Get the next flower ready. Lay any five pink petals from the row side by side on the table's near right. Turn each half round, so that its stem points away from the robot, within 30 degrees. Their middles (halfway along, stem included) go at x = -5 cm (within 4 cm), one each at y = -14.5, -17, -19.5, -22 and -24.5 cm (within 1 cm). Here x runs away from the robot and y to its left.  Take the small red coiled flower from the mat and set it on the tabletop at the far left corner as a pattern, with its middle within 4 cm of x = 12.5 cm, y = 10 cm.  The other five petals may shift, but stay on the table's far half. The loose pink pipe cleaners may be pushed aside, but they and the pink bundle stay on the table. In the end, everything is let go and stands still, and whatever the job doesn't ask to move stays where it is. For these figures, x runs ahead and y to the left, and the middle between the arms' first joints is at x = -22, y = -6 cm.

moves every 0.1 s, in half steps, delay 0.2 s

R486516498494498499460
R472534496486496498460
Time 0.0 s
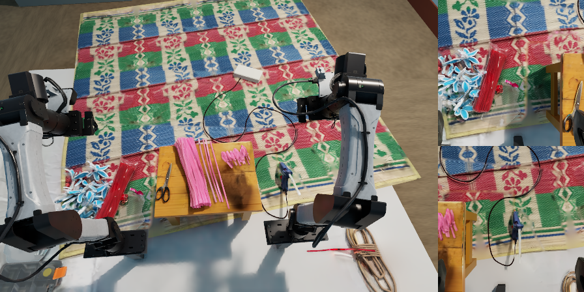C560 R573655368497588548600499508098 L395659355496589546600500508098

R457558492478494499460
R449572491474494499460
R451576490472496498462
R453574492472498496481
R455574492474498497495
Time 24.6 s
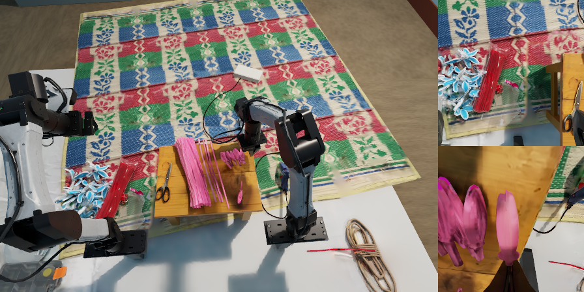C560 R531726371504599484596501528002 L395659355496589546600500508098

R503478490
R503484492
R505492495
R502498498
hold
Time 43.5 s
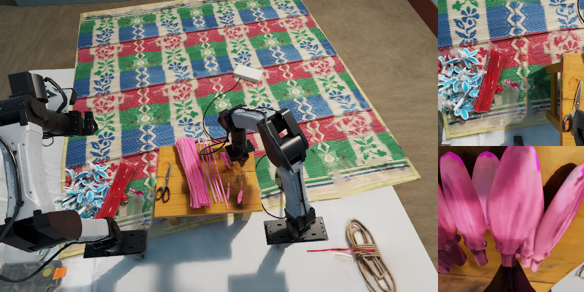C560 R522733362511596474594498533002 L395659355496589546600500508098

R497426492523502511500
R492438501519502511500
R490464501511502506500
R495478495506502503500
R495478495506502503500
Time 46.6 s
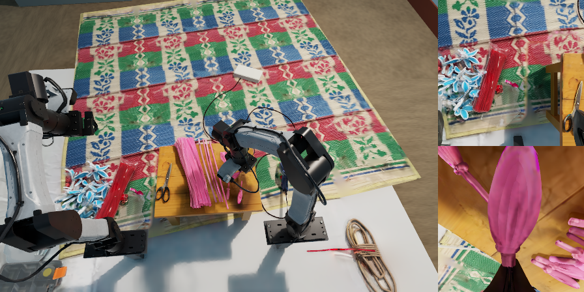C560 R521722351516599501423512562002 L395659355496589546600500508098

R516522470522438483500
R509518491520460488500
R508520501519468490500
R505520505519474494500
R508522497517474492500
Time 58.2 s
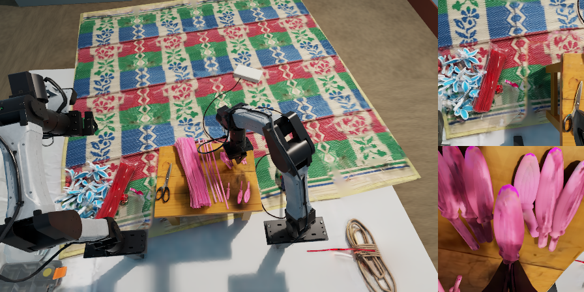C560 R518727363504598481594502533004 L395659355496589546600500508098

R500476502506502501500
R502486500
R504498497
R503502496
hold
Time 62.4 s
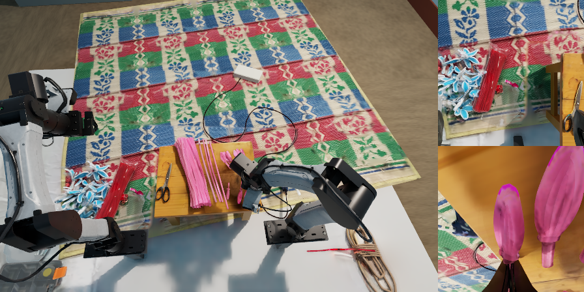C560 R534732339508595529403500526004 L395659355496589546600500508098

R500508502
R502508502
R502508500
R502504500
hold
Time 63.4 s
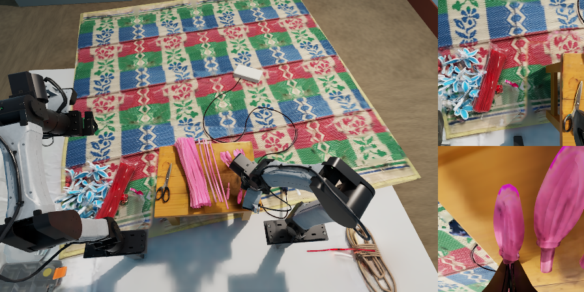C560 R533733340508595530403500524006 L395659355496589546600500508098

hold
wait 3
R500486500
R502472500
R483462508492514503500
R461452521485530506500
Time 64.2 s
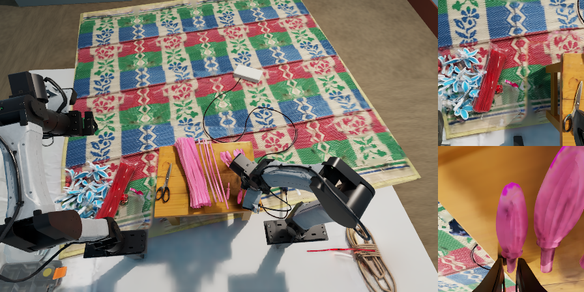C560 R534733340508595530403501524012 L395659355496589546600500508098

R443454531479542509500
R448466523473552507500
R458480513469554504500
R461484507467556502500
R476490499479584507500
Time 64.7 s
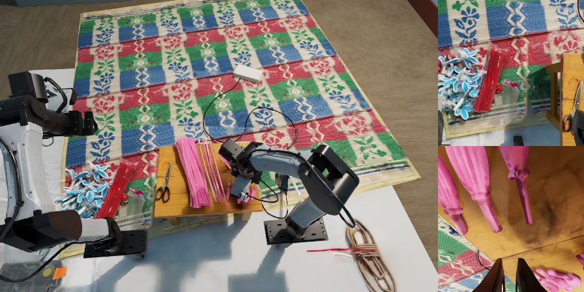C560 R525726347511597521408501540012 L395659355496589546600500508098

R491492489492612511500
R505494480502634512500
R504494484508646513500
R499494490512652516500
R497494494514654516500
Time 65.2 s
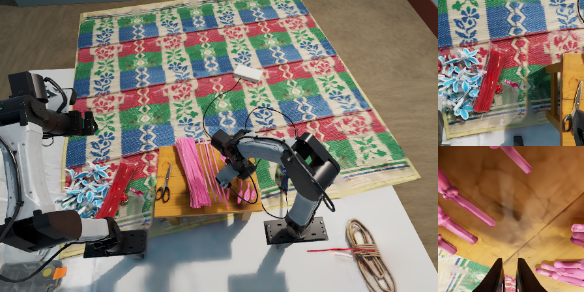C560 R521725349514599510442500581012 L395659355496589546600500508098

R497492496516656516500
R497492496516658516500
R481494508505632509500
R465496518491604505500
R465496520489568505500
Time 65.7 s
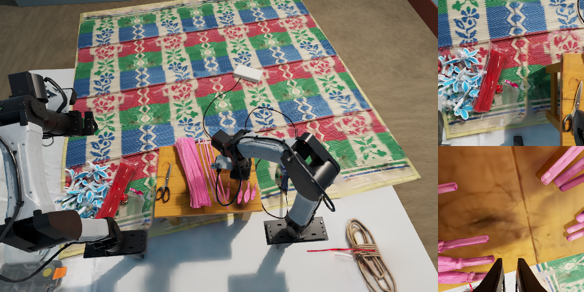C560 R522725349515599508525488596012 L395659355496589546600500508098

R468498516486554502500
R477498505482546500500
R473500508482542500500
R481500506486532500500
R486498500486528500500
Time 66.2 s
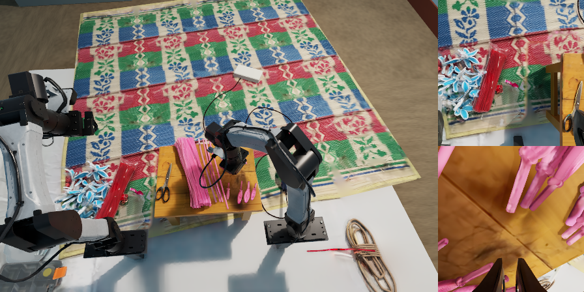C560 R516726354516599497560492580012 L395659355496589546600500508098

R486496500486526500500
R483496504486526500500
R483498506488524498500
R485498504488524498500
R485498504488524498500
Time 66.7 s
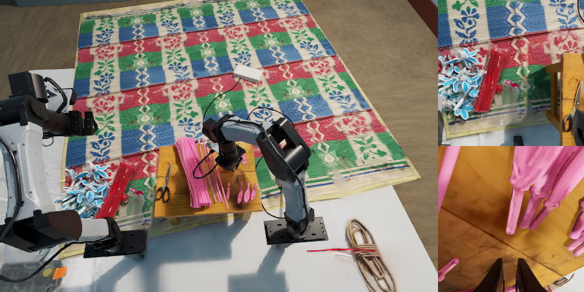C560 R513728356516598489570496571012 L395659355496589546600500508098

R490496501490518499500
R494494497492514501500
R499492494494510501500
R499492496494508501500
R498492498496508501500
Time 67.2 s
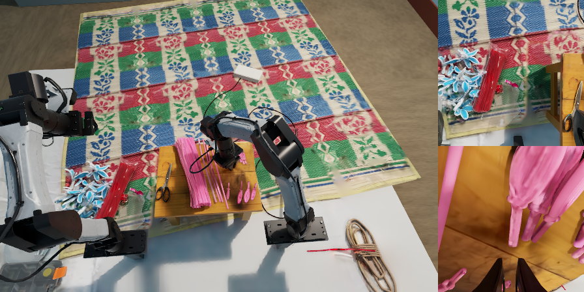C560 R511729357516597484575498566012 L395659355496589546600500508098

R498492498496508501500
R498494500496506501500
R498496500
hold
hold
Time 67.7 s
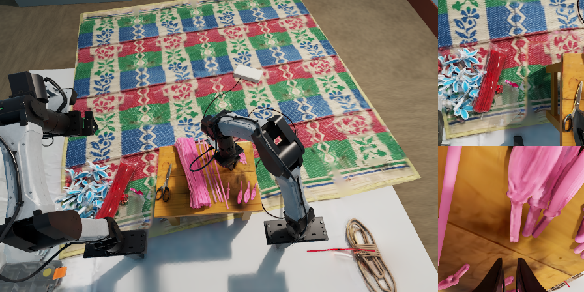C560 R511728357515597482577500564012 L395659355496589546600500508098

hold
hold
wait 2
R502510502499502496500
R504520503497502496500
R504522503497504494500
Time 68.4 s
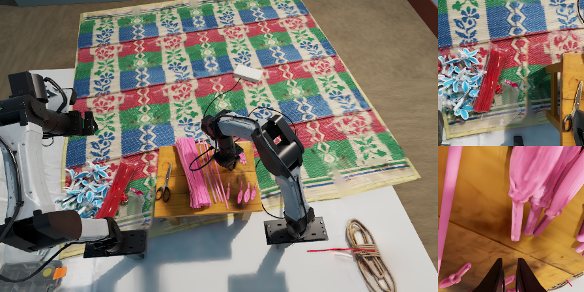C560 R511728356515597481578500563012 L395659355496589546600500508098

R501518504
R497512510
R494510513
R492512513500500500500
R494514513
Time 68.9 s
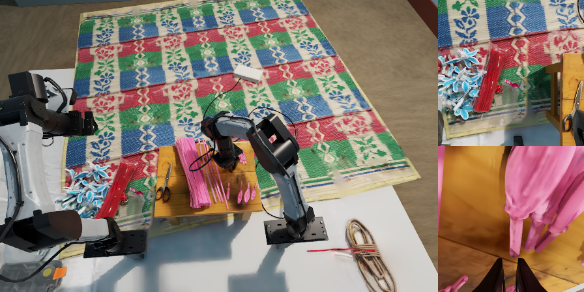C560 R511731356518596478579500562012 L395659355496589546600500508098

R494512511
R497506506
R499506506
R499506504
R499506504
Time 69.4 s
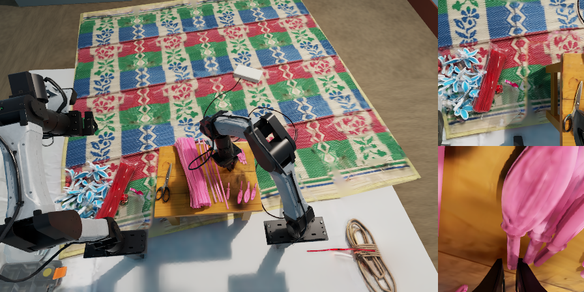C560 R511733358518596477579500561012 L395659355496589546600500508098

R499506504
R499504504
R499504504
R499504504
R497504504
R497504504
R497504504502498500495
R497504504502498500495
R498504502502498500495
R494504499500498502495
R492504499
R492504499
R492504499
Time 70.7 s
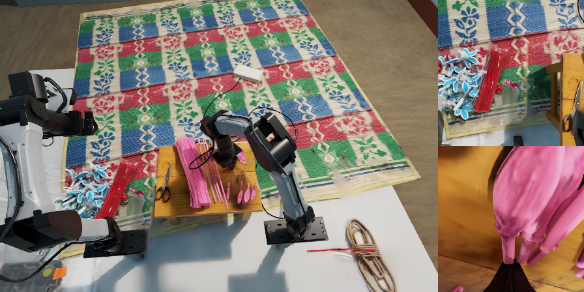C560 R511733359519596478579498562002 L395659355496589546600500508098

R492494499503500504508
R492482499505500507500
R497454496515500512500
R499426492522500519500
R499426492520500517500
R497436496516500514500
R496460497509500507500
R503478490
R506478489
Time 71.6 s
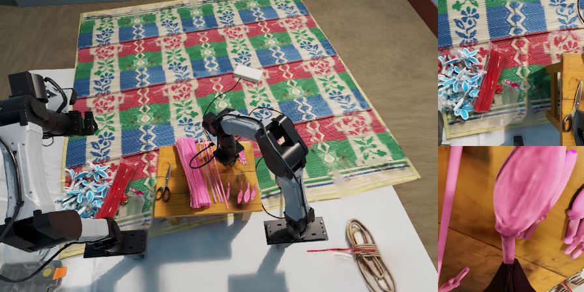C560 R511726359511598487579499562002 L395659355496589546600500508098

R506478487
R506478489
R503480492
R501486492
R501496492
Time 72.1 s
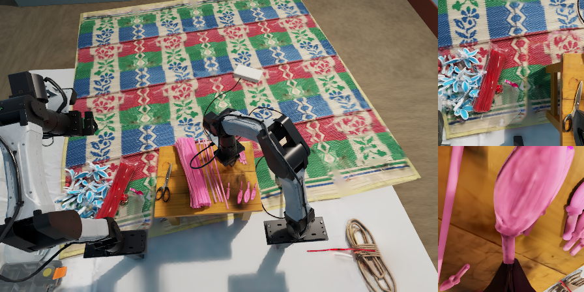C560 R511725359510599488579499562002 L395659355496589546600500508098

R501500494
hold
hold
hold
hold
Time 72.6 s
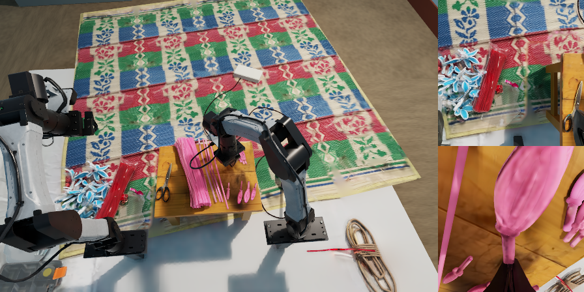C560 R511723358511599488579499562002 L395659355496589546600500508098

hold
R502500488508486497500
R501498476517472492500
R502498466524460489500
R499492474529454492500
R498494498519424496500
R500496514504394499500
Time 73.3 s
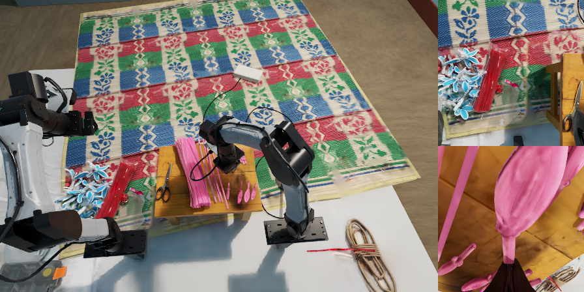C560 R512723351517598493570493571002 L395659355496589546600500508098

R497500524490370499500
R498502518484354498500
R498502514478348495500
R498502512478344495500
R499500510476342495500
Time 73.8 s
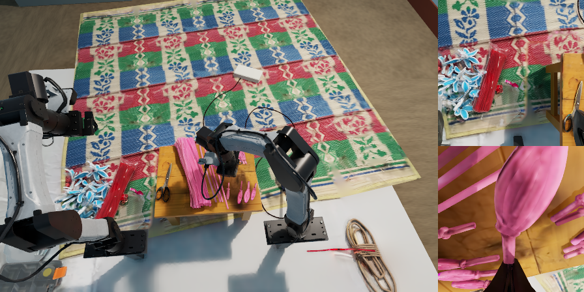C560 R511723350518598502513495599002 L395659355496589546600500508098

R499500510474340495500
R499500508474340495500
R499500506474340495500
R501504496489368491500
R504508484506396489500
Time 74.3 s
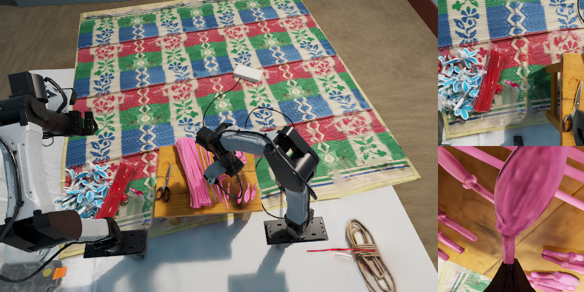C560 R511723349518598503430511570002 L395659355496589546600500508098

R507516475518420486500
R507520479526434489500
R502514498521456493500
R501516506523464495500
R497516510523470497500
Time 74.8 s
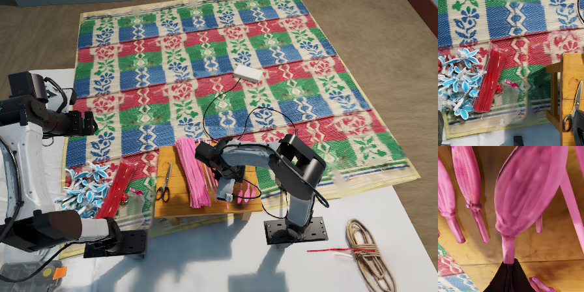C560 R513726342521597515404518520002 L395659355496589546600500508098

R502518502521470497500
R500514502519474496500
R495512509514482500500
R492514513512488502500
R494516513508492501500
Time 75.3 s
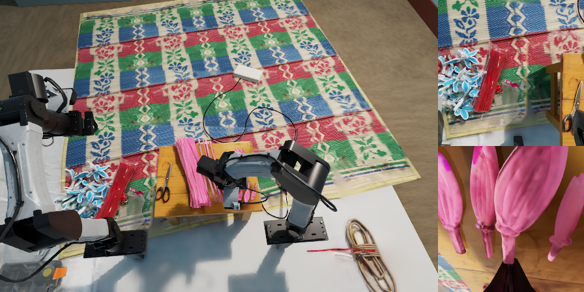C560 R515730340521594527402520506002 L395659355496589546600500508098

R496518512506494499500
R497516508504494499500
R499514506503496496500
R503514504501496494500
R503512504501496494500
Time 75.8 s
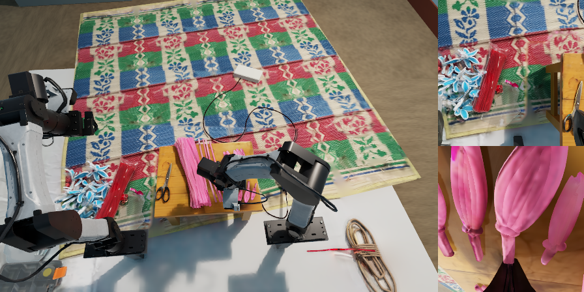C560 R514731341518593531402517504002 L395659355496589546600500508098

R504512503501496494500
R504512503501496494500
R504510503501496494500
R504506503
R502504500
